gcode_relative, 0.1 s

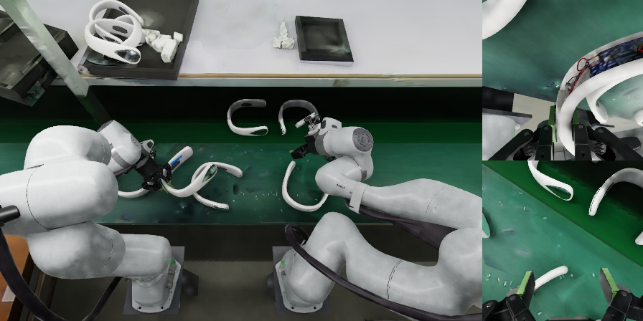R 440 -285 180, 43 32 -85, 61 -80 1, 88. L 294 249 98, -29 -44 -85, 68 -72 14, 20. Camera -102 -48 1116, 46 0 -89, 0 -100 0

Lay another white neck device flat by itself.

T1 G91 G1 X0.0 Y0.0 Z0.0 A0.0 B0.0 C0.0 S87.6
T2 G91 G1 X-0.9 Y14.0 Z4.8 A0.8 B-0.2 C2.3 S0.1
